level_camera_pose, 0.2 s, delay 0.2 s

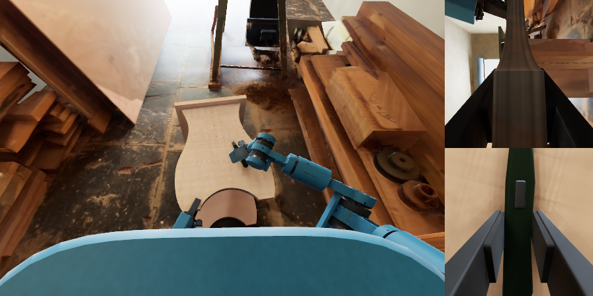R 82 729 488, -17 90 40, 91 -1 41, 21. L -105 766 280, 39 1 92, -1 100 0, 23. Base. Camera 1263, 0 81 59, 100 1 0
R521682372483590540591499541021 L474691320539501592499600500023 B500500500

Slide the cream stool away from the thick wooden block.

R521680372483590540591499541000 L473691320539501592499600500016
